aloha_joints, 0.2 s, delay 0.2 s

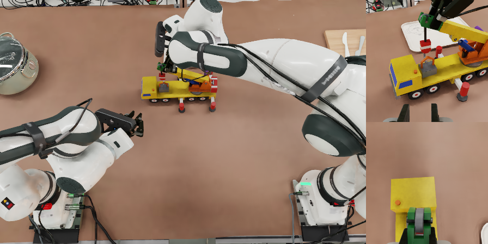R joints 69 30 -23 -95 41 138 -66, 453 84 209, 1 44 -90, 100 -1 1, 23. L joints -42 -36 -26 -171 85 158 -125, 238 187 232, 75 -30 -59, -36 -93 2, 27. Camera -86 10 1033, 35 1 -94, -1 -100 -1
[-0.730, -0.633, -0.447, -2.976, 1.489, 2.759, -2.175, 0.30, 1.211, 0.532, -0.408, -1.654, 0.717, 2.406, -1.146, 0.26]

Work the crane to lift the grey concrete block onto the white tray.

[-0.730, -0.633, -0.447, -2.976, 1.489, 2.759, -2.175, 0.29, 1.168, 0.444, -0.355, -1.733, 0.833, 2.421, -1.290, 0.01]
